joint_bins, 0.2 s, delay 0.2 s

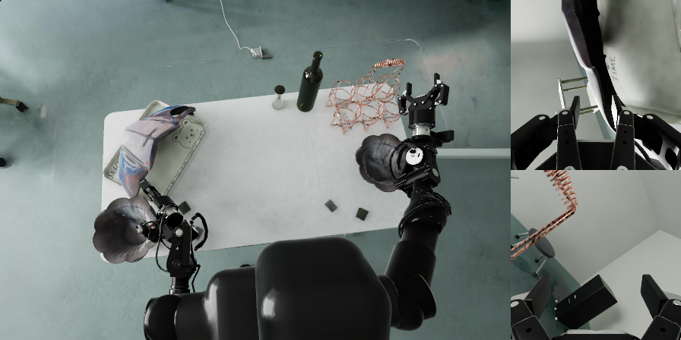R joints 49 -25 42 15 12 28 21, 620 -518 289, 97 -19 14, -22 -53 82, 87. L joints 8 -5 -84 -98 80 41 21, 395 411 119, 74 56 -37, -32 -19 -93, 42. Camera 74 49 1166, 31 -1 -95, -8 -100 -1

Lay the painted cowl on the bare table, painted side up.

128 128 128 128 128 128 128 255 120 127 124 141 124 127 120 121
